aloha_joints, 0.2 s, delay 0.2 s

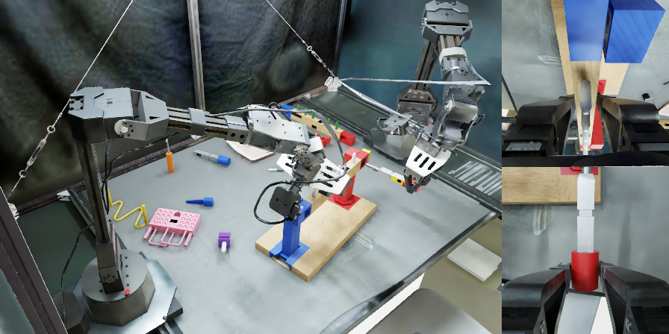R joints 39 14 -2 -11 88 122, -221 -147 155, 25 -3 -97, 16 -98 7, 23. L joints -22 3 16 22 47 135, -115 24 162, 10 -49 -87, 98 19 1, 20. Camera -573 586 755, 63 -49 -60, -62 -79 0
[-0.378, 0.060, 0.283, 0.381, 0.813, 2.353, 0.32, 0.685, 0.237, -0.042, -0.185, 1.544, 2.123, 0.37]

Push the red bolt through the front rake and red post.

[-0.378, 0.060, 0.283, 0.381, 0.813, 2.353, 0.00, 0.665, 0.224, -0.026, -0.195, 1.534, 2.105, 0.00]
